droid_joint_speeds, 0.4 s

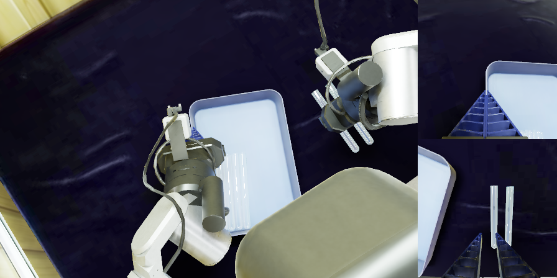R joints -28 -84 52 -130 -56 62 -29, 243 -300 77, 16 3 -99, 0 -100 -3, 24. L joints -27 22 -58 -101 -7 54 32, 379 -54 39, 64 -40 -66, -40 -90 16, 2. Camera 143 60 1120, 18 -12 -98, -54 -84 0

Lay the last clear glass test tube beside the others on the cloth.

[-0.06, 0.19, -0.01, -0.12, 0.10, 0.23, 0.37, 0.76, 0.00, 0.00, 0.00, 0.00, 0.00, 0.00, 0.00, 1.00]
